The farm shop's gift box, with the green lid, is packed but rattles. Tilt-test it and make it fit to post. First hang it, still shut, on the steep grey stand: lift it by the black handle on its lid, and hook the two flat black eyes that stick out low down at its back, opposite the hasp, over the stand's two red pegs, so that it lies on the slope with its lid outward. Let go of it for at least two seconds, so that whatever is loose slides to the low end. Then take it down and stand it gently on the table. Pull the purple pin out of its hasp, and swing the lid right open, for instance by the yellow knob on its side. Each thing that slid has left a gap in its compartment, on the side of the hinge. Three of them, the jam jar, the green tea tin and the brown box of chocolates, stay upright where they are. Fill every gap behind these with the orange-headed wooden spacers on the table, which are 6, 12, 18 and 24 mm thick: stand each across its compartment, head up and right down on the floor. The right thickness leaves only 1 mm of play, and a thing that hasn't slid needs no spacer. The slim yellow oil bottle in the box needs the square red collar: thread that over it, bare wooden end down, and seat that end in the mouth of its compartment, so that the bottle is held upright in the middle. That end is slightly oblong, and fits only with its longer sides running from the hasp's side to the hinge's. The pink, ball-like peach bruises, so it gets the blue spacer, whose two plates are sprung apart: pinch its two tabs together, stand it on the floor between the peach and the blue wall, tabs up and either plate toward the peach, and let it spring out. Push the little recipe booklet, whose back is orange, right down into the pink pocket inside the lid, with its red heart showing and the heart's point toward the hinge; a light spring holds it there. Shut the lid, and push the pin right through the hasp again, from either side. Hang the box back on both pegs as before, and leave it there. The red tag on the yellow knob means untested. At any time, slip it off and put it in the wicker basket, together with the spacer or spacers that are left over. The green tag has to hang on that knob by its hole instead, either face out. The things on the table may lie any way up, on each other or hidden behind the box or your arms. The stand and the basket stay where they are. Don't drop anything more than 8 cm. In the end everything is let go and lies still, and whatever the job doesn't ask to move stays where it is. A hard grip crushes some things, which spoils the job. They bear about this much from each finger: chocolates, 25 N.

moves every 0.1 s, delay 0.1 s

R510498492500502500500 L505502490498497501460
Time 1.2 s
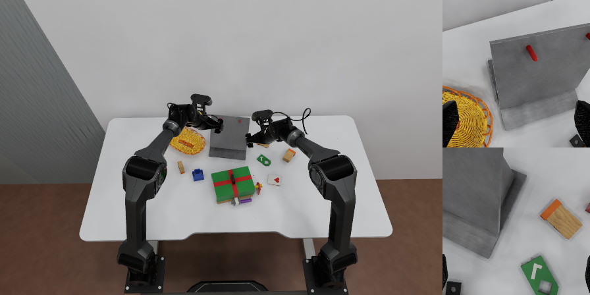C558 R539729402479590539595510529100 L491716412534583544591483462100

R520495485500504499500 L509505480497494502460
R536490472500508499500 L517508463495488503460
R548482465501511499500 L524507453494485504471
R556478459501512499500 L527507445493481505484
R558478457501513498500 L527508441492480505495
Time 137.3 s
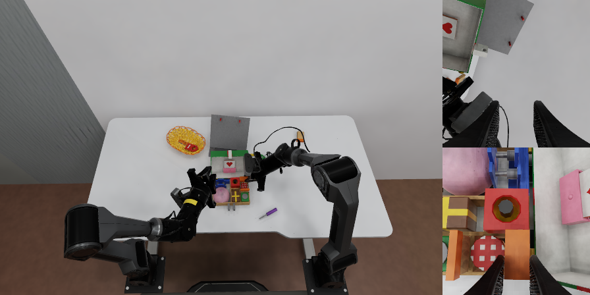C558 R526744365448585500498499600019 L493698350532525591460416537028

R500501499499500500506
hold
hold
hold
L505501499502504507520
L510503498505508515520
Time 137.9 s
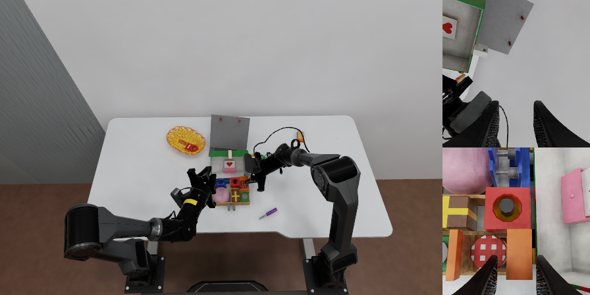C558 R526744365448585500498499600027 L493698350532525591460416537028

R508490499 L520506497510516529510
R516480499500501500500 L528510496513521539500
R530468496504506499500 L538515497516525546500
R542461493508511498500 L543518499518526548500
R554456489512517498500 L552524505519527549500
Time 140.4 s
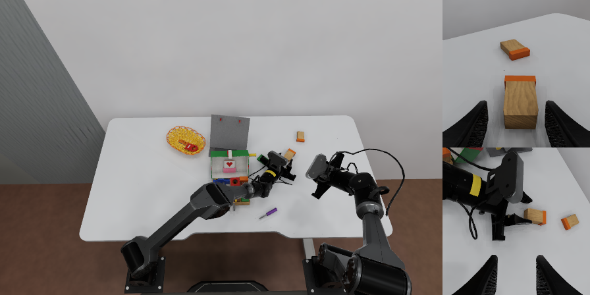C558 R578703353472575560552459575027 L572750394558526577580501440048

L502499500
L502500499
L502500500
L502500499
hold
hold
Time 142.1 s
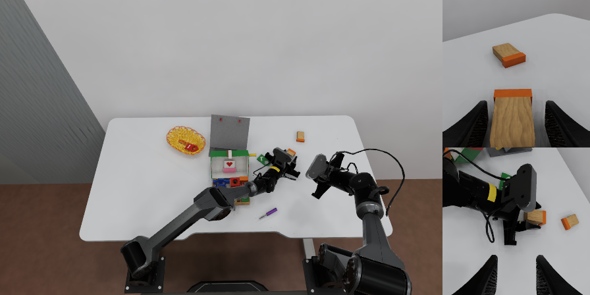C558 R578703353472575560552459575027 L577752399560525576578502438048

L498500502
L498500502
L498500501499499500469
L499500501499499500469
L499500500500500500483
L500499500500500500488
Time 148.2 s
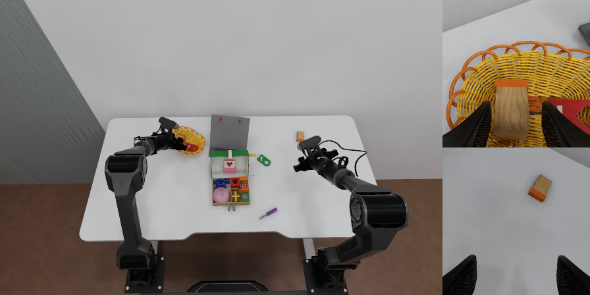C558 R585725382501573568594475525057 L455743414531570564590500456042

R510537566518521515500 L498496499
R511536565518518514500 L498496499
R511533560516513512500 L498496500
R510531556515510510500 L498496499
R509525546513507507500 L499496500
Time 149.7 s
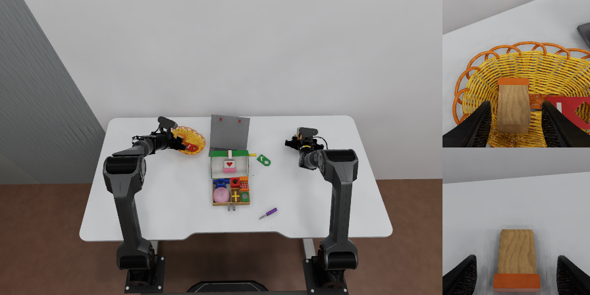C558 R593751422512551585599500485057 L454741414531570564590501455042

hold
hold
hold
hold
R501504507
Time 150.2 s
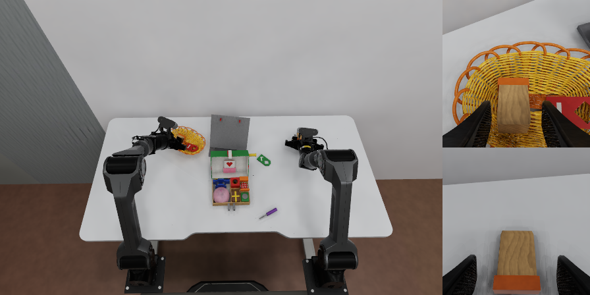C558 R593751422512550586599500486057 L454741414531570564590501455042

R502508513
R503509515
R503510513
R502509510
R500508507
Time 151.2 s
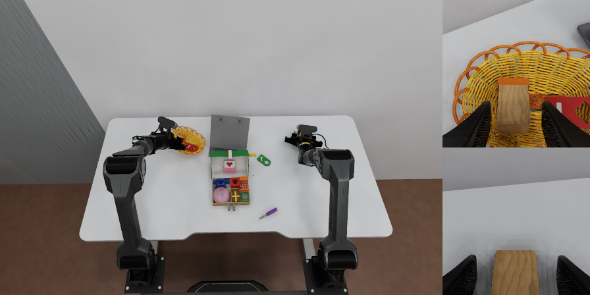C558 R594754429512548587599501485057 L454741414531570564590501455042

R499503499
R499502499499500499462
R499501499499500499462
R499500500500500500476
R499500500500500500489
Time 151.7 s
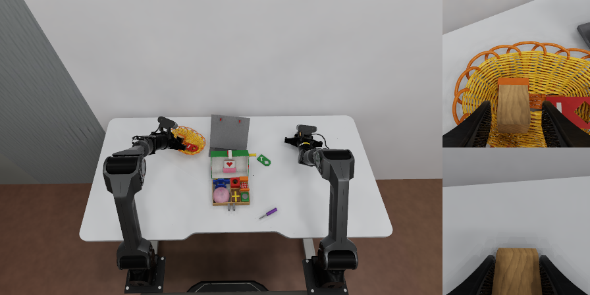C558 R594755429512549586599500486031 L454741414531570564590501455042

R499500500500500501489
R500500500500500501489
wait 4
R500489499
R499478498
R495471480
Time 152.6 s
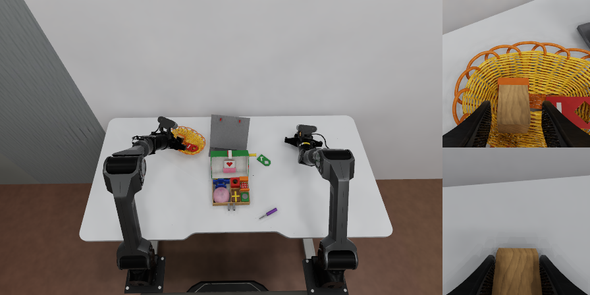C558 R594754428512550586599501486031 L454741414531570564590501455042

R491466464
R488480451501499499490
R487492446
R489508460
R493518475503499500490
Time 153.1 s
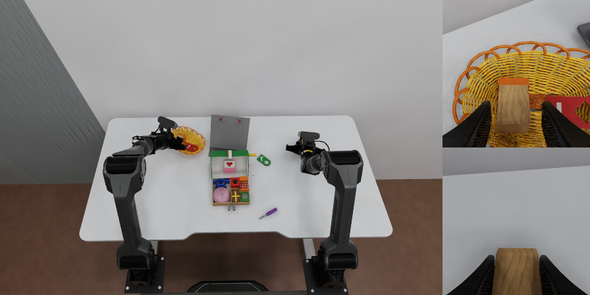C558 R591749412512553584599500486031 L454741414531570564590501455042

R495517491503499500490
R496517496
R497510498
R497503500
R497500500
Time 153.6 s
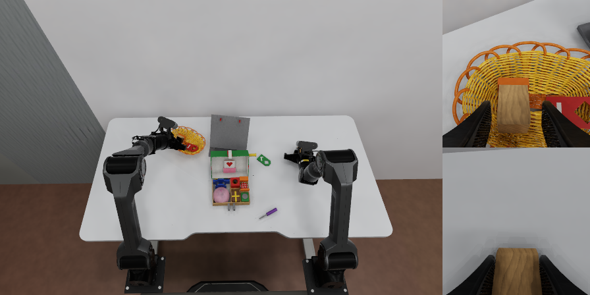C558 R590755407512552585599500486031 L454741414531570564590501455042

R497500500
R497500500
R497500500
R497500500
hold
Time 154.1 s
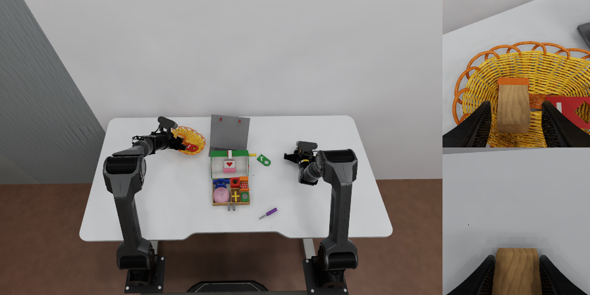C558 R590755407512551585599500486031 L454741414531570564590501455042

hold
hold
hold
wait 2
R501500499500500500514
R501500499500500500512
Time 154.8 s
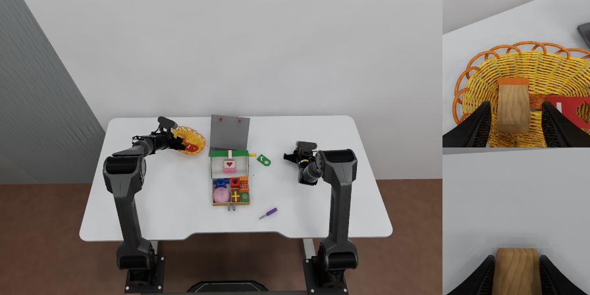C558 R590755407511551586599500487032 L454741414531570564590501455042

R500500499500500500507
hold
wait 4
R500493491499501500500
R499486483
R500471482494501501500
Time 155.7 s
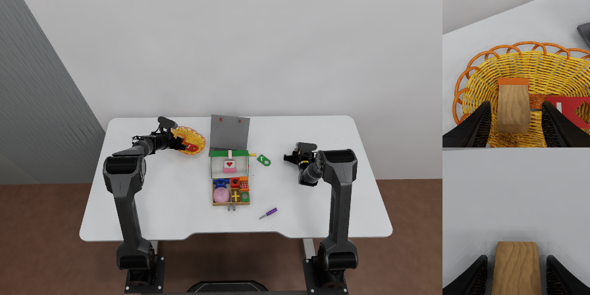C558 R589755405511552585599500487041 L454741414531570564590501455042

R501458488490501501500
R502475495485501502517
R502498497482501502517
R502514499484501502509
R503517500488501502500
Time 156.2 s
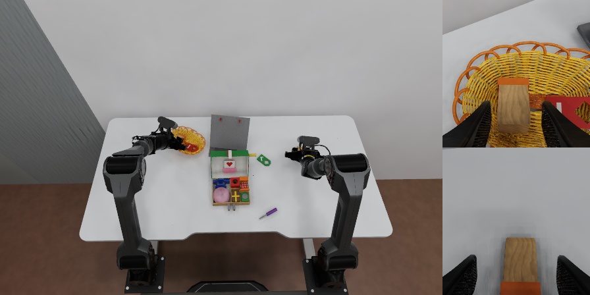C558 R588747401510565576599500487057 L454741414531570564590501455042

R504510501494501501500
R504506501497501500500
R504503501
R504501502
R503500502
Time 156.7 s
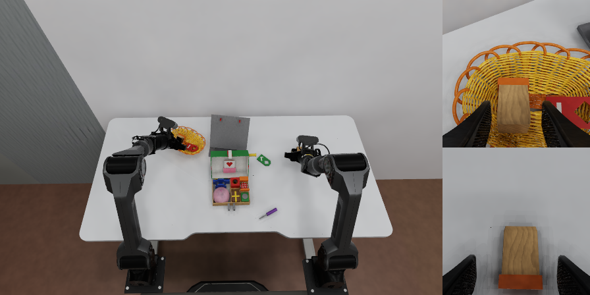C558 R588750401509570571599500487057 L454741414531570564590501455042

R503500502
R503500501
R502501500
hold
hold
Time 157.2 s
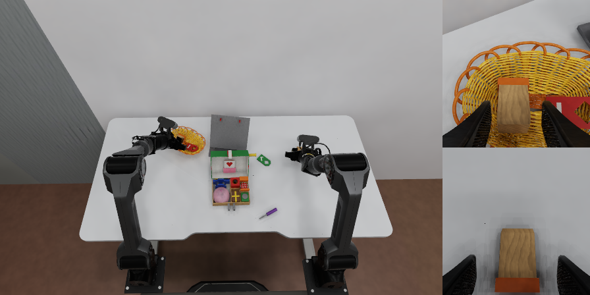C558 R589750402510570571599500486057 L454741414531570564590501455042

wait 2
R501504506
R502508511
R502511513
R502511512
R501508509
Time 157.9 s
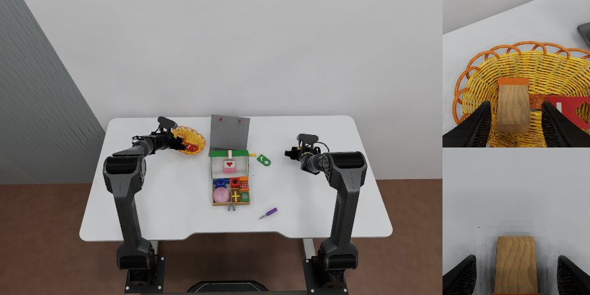C558 R590753405510570571599500486057 L454741414531570564590501455042

R500506506
R500503503
R499501502
hold
hold
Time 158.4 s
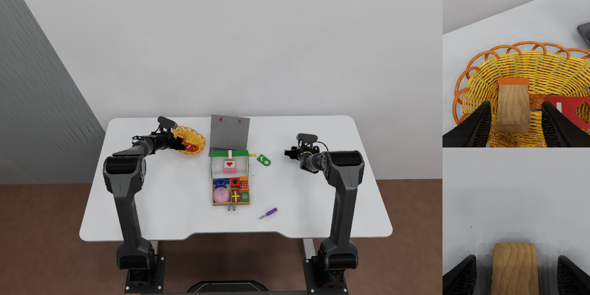C558 R590755407511570570599500485057 L454741414531570564590501455042

hold
hold
R499500500500499499461
R499500500500499499461
R499500500500499499475
R499500500500500499489
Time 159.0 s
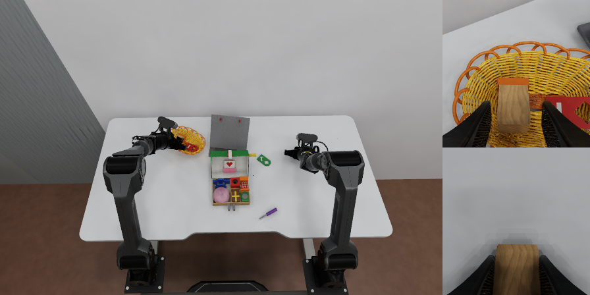C558 R590755407511570570599500485030 L454741414531570564590501455042

R499500500500500500489
R499500500500500500489
hold
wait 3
R500491498
R499481496
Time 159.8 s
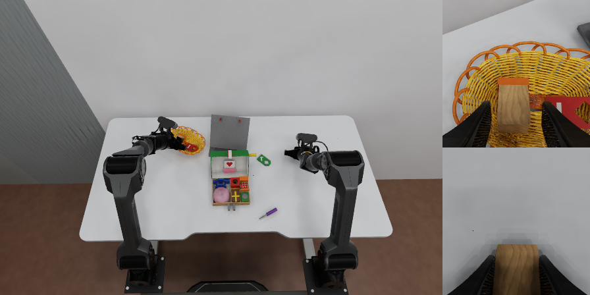C558 R590755407511570570599499486030 L454741414531570564590501455042

R495480479
R491481463500499500490
R489489451500499501490
R489493450500499501490
R492502463
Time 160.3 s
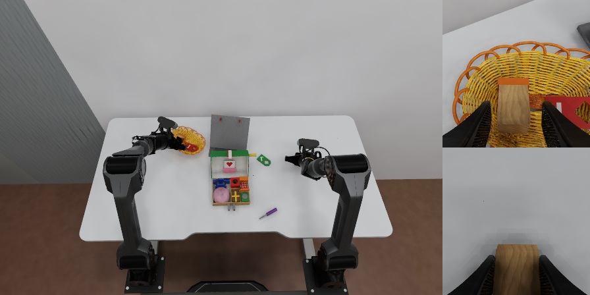C558 R588751394511572568599499486030 L454741414531570564590501455042

R494509475
R497511489503499500490
R498513495
R498509498
R498504498
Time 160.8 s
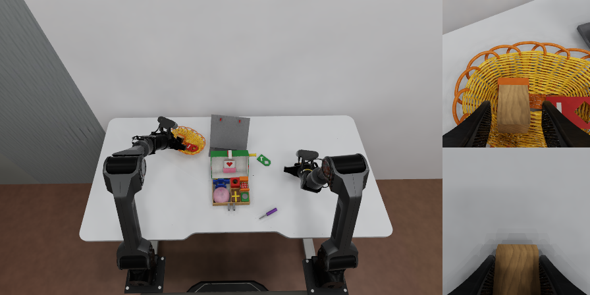C558 R587755386510572569599499486030 L454741414531570564590501455042

R499500498
R499500498
R499500498
R499500498
hold
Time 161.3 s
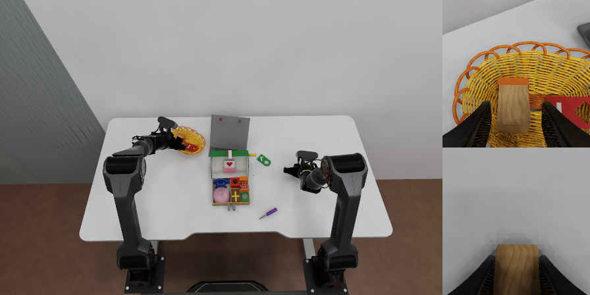C558 R586755386510571569599500486030 L454741414531570564590501455042

hold
hold
hold
hold
R500500500500500500514
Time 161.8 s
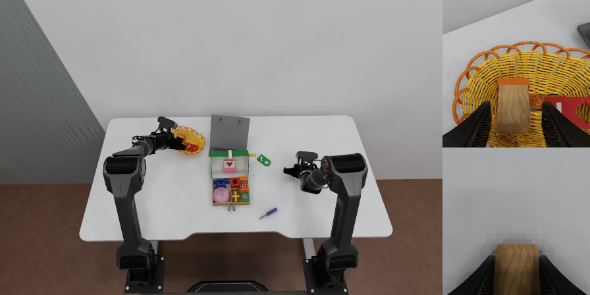C558 R586755385510571570599500487030 L454741414531570564590501455042

R500500500500500500512
R500500500500500500508
hold
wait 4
R499493492
R498486485
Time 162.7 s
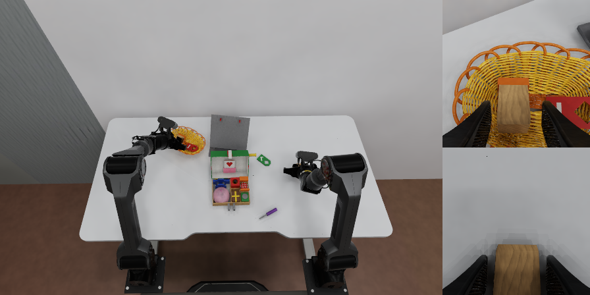C558 R586755385510571570599500487041 L454741414531570564590501455042

R498484485501501500517
R499484489503501500517
R500489494503502500508
R501492499
R502494502
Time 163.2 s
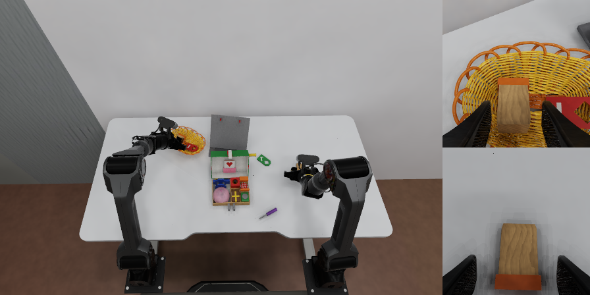C558 R585752380509571570599499487057 L454741414531570564590501455042

R502495502
R502495502
R502495502
R501496501
R501498501
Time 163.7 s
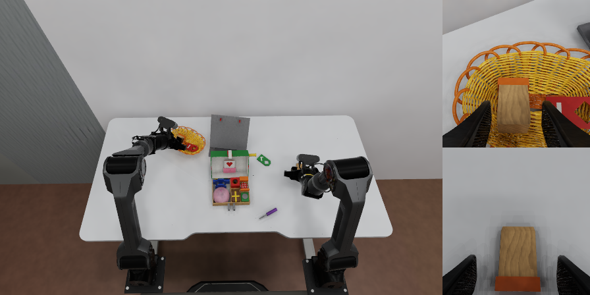C558 R585751380510570571599500486057 L454741414531570564590501455042

hold
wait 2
R501505505
R503510510
R503512513
R503513514
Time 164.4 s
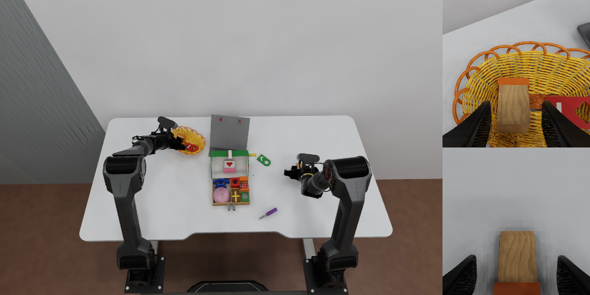C558 R585751381511570571599500486057 L454741414531570564590501455042

R502511511
R502510509
R502507506
R502505504
R502504503
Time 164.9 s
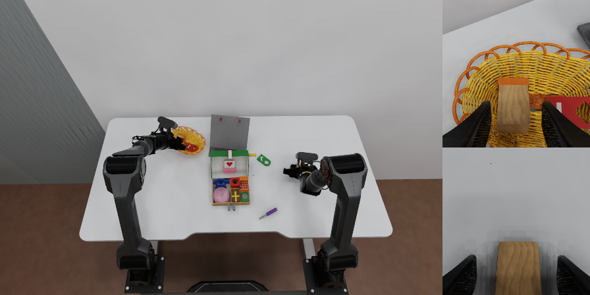C558 R586754384510570571599500486057 L454741414531570564590501455042

R501504502
R501504502
R501503501
R501502501499500500462
R501501501499500500462
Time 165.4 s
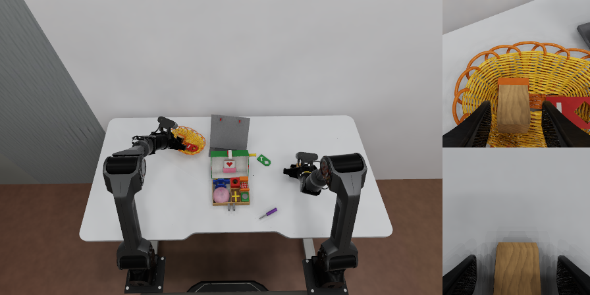C558 R586755385510570571599500486050 L454741414531570564590501455042

R500501500499500500476
R500502498499500500489
R499502498499500500489
R499501498499500500489
R500501498
R499501498
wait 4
R499492497
R498483495
R495480479
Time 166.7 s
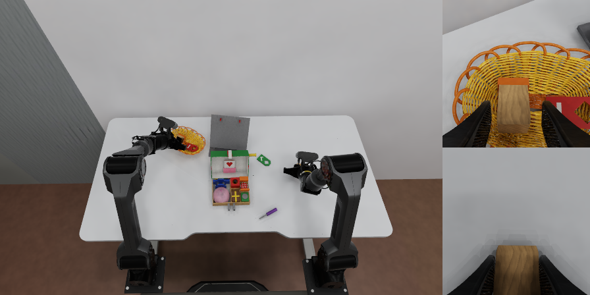C558 R586754385510570570599500485031 L454741414531570564590501455042

R493480465
R491487455
R492490454
R494499467504500500490
R496507479505500500490
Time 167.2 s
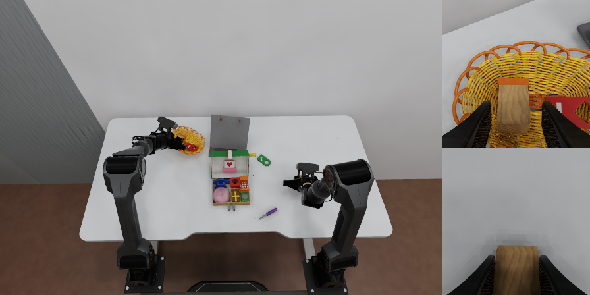C558 R583751367510573567599499487031 L454741414531570564590501455042

R498510493505500500490
R498511499504499500490
R498505502503499500490
R498500503503499500490
R498500502
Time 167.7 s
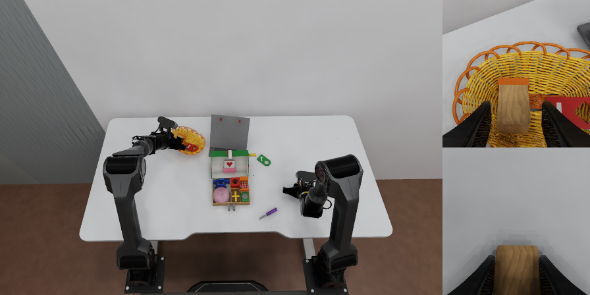C558 R583755363511571569599499485031 L454741414531570564590501455042

R498500501
R498500501
R498500501
R498500501
R498500501
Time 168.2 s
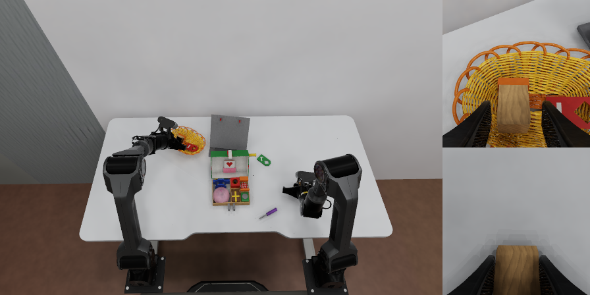C558 R583755364511570570599499485031 L454741414531570564590501455042

hold
hold
hold
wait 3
R500500500500500500514
R500500500500500500512
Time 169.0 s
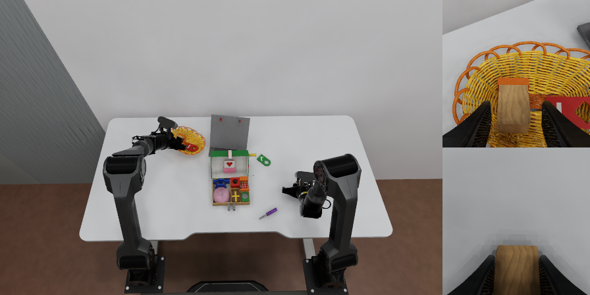C558 R582755364510570571599499486032 L454741414531570564590501455042

R500500500500500500508
hold
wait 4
R500492493
R500486486
R499484485501501500517
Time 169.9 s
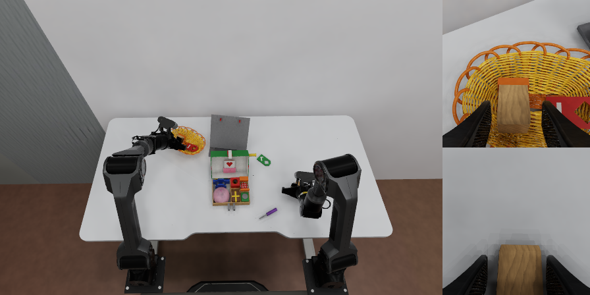C558 R581754363509570571599500487041 L454741414531570564590501455042

R500487485501502500517
R501492491501502500508
R502495496
R502496500
R502496501
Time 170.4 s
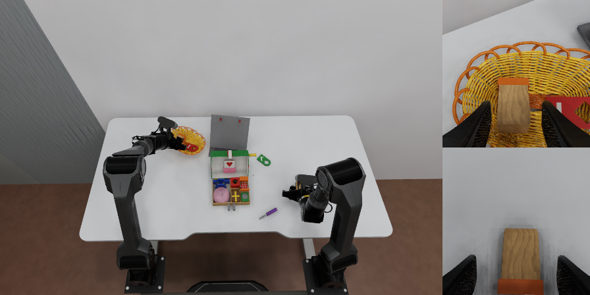C558 R581751359509570571599500487057 L454741414531570564590501455042

R502496500
R502496500
R502498500
hold
hold
hold
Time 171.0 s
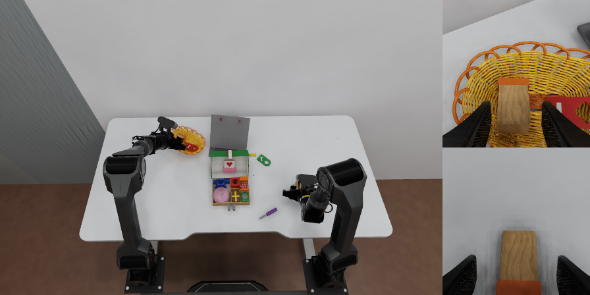C558 R581750359510569571599500486057 L454741414531570564590501455042

R502506504498500500500
R504512509497501501500
R504515511497500501500
R502516512
R500513510
R499511508
R499508506
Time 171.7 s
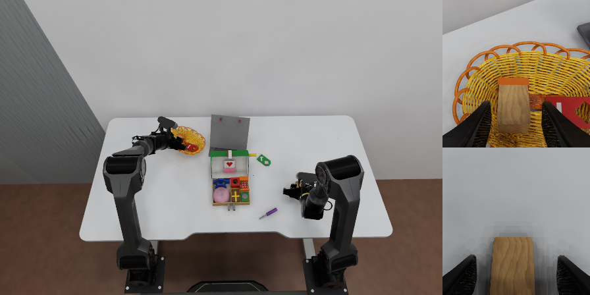C558 R583754362511571570599499485057 L454741414531570564590501455042

R500505504
R500504503
R500504502
R499503503
R499503503
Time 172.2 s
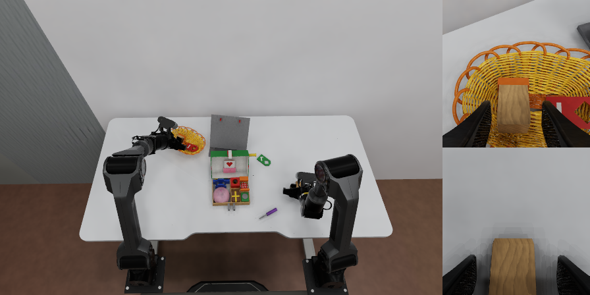C558 R583755363510571569599500486057 L454741414531570564590501455042

R499502502500500500461
R500502501500500500461
R500501500500500500476
R500501499499500500488
R500501499499500500489
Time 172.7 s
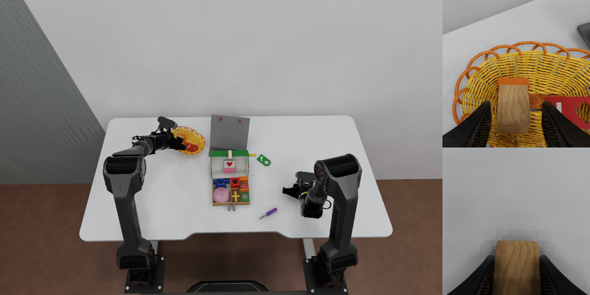C558 R583755364510571570599500486031 L454741414531570564590501455042

R500501499499500500489
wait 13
R501490502
R502478505
R503484517498499499490
R504496528497499499490
R504508522
R502515511
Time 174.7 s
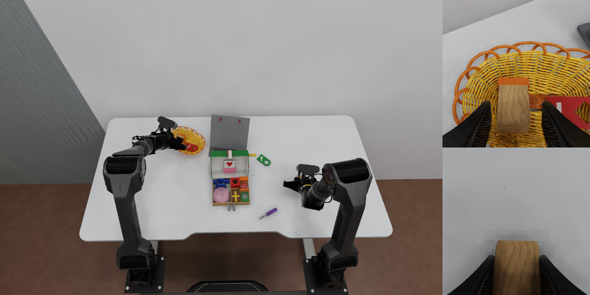C558 R583752370509572568599500486030 L454741414531570564590501455042

R501513501
R500505501
R500500502
R499500501
hold
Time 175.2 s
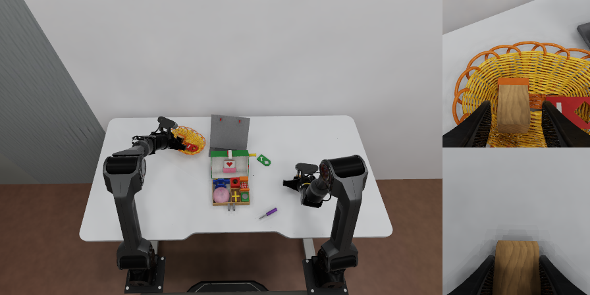C558 R584756371510574567599499486030 L454741414531570564590501455042

R500500501501500500514
R500500501501500500512
R499500501501500500508
hold
hold
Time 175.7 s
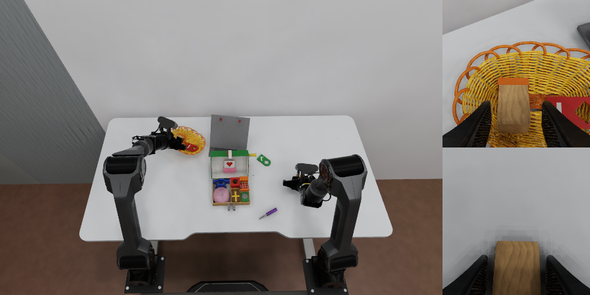C558 R584756371510573567599499486041 L454741414531570564590501455042

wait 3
R498491493
R497483486
R498477483503500500517
R499475484505501500517
R501489489503501499509
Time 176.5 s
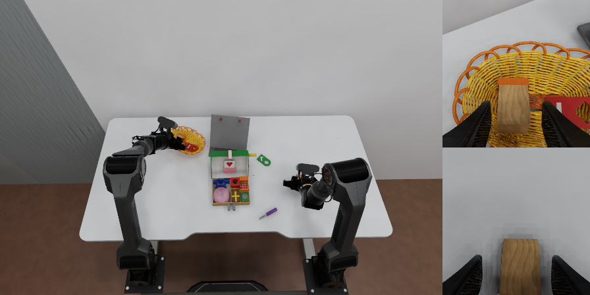C558 R583751368509571569599500486052 L454741414531570564590501455042

R501501495501501499500
R502504498
R502504497
R501502497
R501501497
